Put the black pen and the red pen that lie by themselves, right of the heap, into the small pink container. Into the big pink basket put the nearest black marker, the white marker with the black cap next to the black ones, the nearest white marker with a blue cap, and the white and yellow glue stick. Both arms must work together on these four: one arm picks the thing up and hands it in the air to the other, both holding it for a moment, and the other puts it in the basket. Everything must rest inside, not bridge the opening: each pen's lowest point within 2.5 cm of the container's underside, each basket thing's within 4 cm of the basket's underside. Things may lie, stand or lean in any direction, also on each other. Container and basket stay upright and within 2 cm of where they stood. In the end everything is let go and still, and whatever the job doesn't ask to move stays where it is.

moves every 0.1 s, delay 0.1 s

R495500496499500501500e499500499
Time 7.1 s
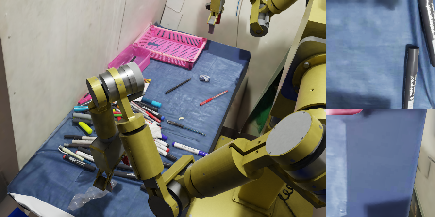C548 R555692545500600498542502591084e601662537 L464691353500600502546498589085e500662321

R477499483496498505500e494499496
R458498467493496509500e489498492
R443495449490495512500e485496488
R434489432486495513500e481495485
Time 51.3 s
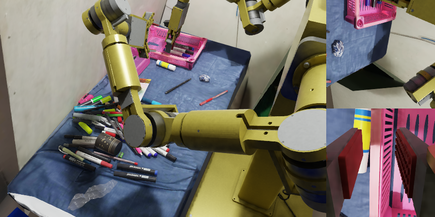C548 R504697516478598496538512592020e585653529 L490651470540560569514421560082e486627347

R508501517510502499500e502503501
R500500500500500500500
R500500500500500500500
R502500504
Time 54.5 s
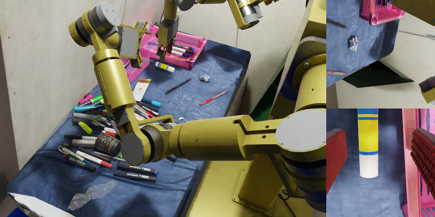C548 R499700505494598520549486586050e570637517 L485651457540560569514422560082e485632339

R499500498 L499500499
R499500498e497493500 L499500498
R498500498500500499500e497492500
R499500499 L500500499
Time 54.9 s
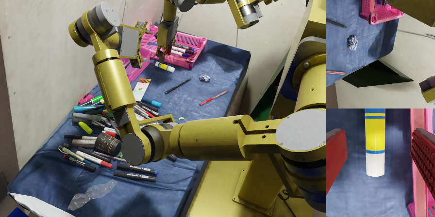C548 R498700504494598520550486586050e569636516 L485651457540560569514422560082e485633340

R499500499501501499500 L500500498
R498500498 L499499498
R499500497
R499500497 L499500499
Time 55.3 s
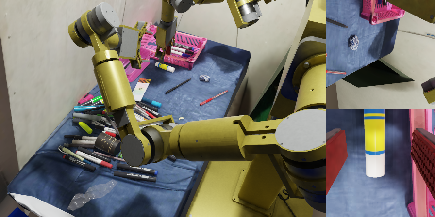C548 R498701504495598521550484585050e568635515 L485651456540560569514422560082e485633339

R499500498 L499500498
hold
hold
hold
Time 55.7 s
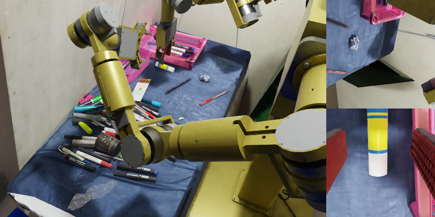C548 R497701503496598521550484585050e568635514 L484651456540560569514422560082e485633339

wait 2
R501505500501500500485
R501510499501500499485
R501511499500500499489
R502511500
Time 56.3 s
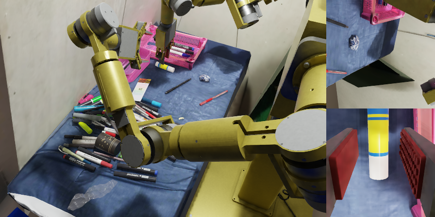C548 R497703503496598522550483585032e568635514 L484651456540560569514422560082e485633339

R501512501
R501512501501500500500
R501512502
R500512502501499499500
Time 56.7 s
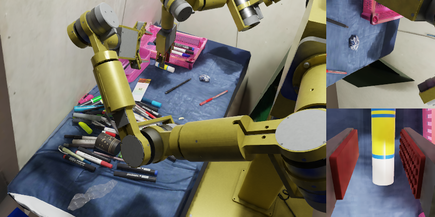C548 R497707503495597522550483585032e569637513 L484651456540560569514422560082e485633339

R500510503
R500509502
R500508502
R500507502
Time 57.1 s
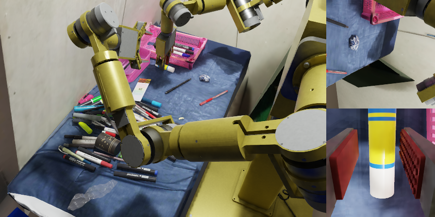C548 R497712504496597523549482585032e569638513 L484651456540560569514422560082e485633339

R500505501
R501504500
R501502500500500500483
R500500501500500500483
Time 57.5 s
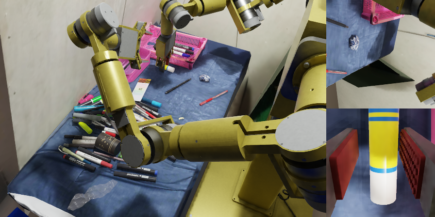C548 R497714504496597523549482585030e569639513 L484651456540560569514422560082e485633339

R500500500500500500489
hold
hold
hold
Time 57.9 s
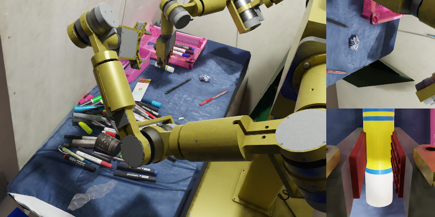C548 R497714504496597523549482585018e570639513 L484651456540560569514422560082e485633339

hold
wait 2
R500495498499501501500
R499490496498503501500
R499492492498505502500e500502495
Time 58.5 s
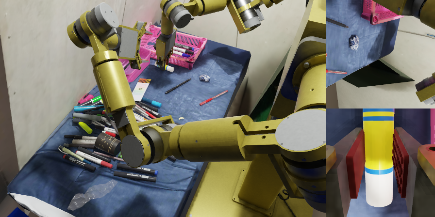C548 R497713504496597522550483585019e570639513 L484651456540560569514422560082e485633339

R499494489497506503500e501504495
R499496487496506503500
R499497488497506502500
R499498487497506502500
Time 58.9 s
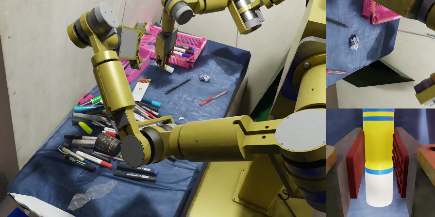C548 R497710500494598519559488580019e570641512 L484651456540560569514422560082e485633339

R499498487497506503500
R499500487497506503500
R499501487496506502500
R500502487496506502500e501502503
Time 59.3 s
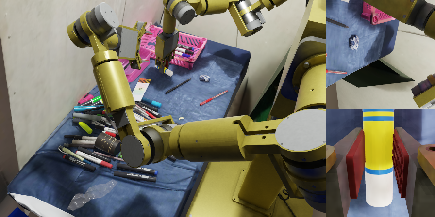C548 R497710494492599515567494574019e571643511 L484651456540560569514422560082e485633339

R500502487497506503500e502502504
R499504489497506503500
R499506489497506503500
R500506492498503501500
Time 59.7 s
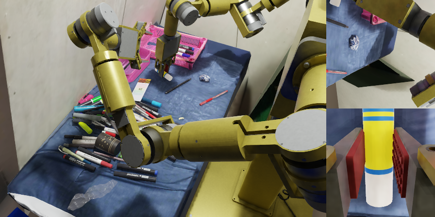C548 R496711489489599510574501568019e572644511 L484651456540560569514422560082e485633339

R500507495
R500506497
R500504498
R500502499500500500516
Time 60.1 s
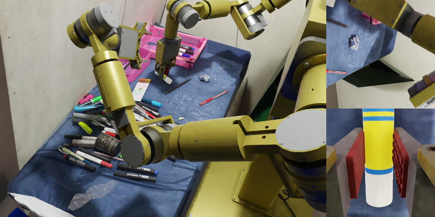C548 R496714487488599509575503566019e572646510 L484651456540560569514422560082e485633339

R500501500500500500516
R500500500500500500512
hold
hold
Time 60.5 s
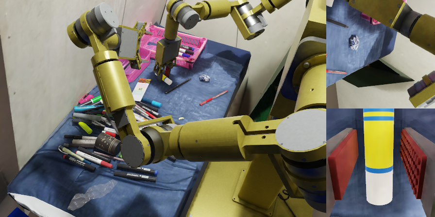C548 R496714487488599509575503566033e572646510 L484651456540560569514422560082e485633339

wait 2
R501490502
R502479504
R505471517500493502500e502493525
R508466528499487504500e509496541
